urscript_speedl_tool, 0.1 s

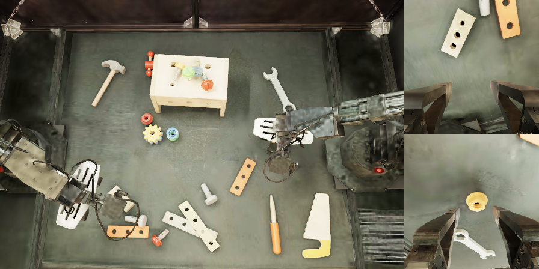R 211 904 283, 2 99 16, -99 0 17, 49. L -283 846 100, 0 100 1, -31 1 -95, 50. Camera 932, 0 95 30, 100 0 0

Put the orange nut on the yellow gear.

speedl(in_tool([0.005, -0.001, 0.015, 0.00, 0.00, 0.00]), a=5) # right
rq_move(29) # right
speedl(in_tool([0.098, 0.100, 0.005, 0.01, 0.01, -0.41]), a=5) # left
rq_move(27) # left
